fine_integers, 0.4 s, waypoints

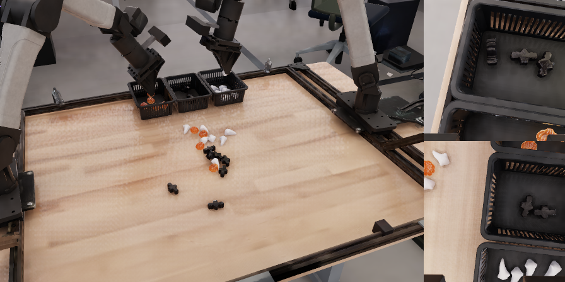R 233 -144 115, -2 30 -95, 99 10 1, 14. L 321 72 41, 6 -54 -84, -99 -15 2, 19. Camera -727 264 595, 77 -29 -57, -35 -94 0
23328,-14384,11545,-19463,-21550,-3064,1420,32107,7214,4129,20395,-17489,5891,1936

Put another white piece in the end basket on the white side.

32833,-16178,6629,-20406,-21050,-2989,0,32123,6108,3528,19830,-17629,6222,3447
